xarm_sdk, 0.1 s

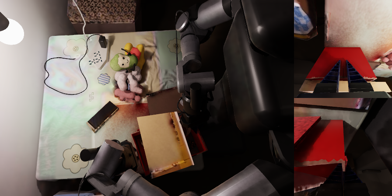R 109 103 91, -14 43 -89, -95 -30 0, 4. L 376 183 89, -24 -8 -97, 31 -95 0, 21. Camera 331 194 956, -2 -28 -96, -100 6 0
right.set_servo_cartesian([109.2, 103.2, 91.2, -179.9, 27.1, -72.2])
right.set_gripper_position(29)
left.set_servo_cartesian([375.9, 183.3, 89.1, 179.9, 14.8, 17.8])
left.set_gripper_position(175)

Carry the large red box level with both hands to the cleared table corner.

right.set_servo_cartesian([116.9, 105.4, 102.2, -178.7, 27.1, -72.0])
right.set_gripper_position(0)
left.set_servo_cartesian([366.8, 180.2, 98.4, 180.1, 16.2, 17.4])
left.set_gripper_position(168)
